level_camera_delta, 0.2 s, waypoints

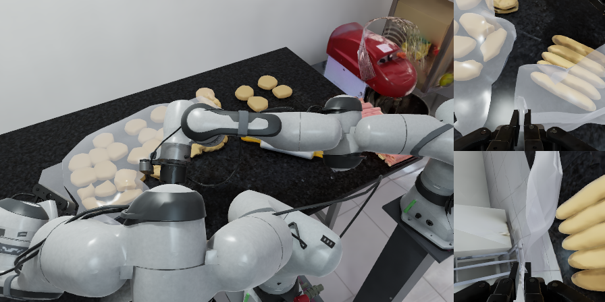R -165 904 598, -9 60 -80, -7 80 60, 10. L -397 905 571, 37 82 43, 83 -7 -56, 9. Camera 1057, 0 72 70, 100 0 0

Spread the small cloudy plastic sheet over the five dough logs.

R504519508499498501490 L491511502493499500491
